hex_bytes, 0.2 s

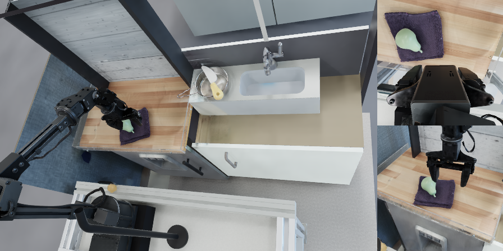R -424 593 316, -2 100 -2, 100 2 4, 56. Camera 700, -36 85 40, 92 39 0

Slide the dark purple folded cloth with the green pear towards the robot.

7DE7F97437FD807800016
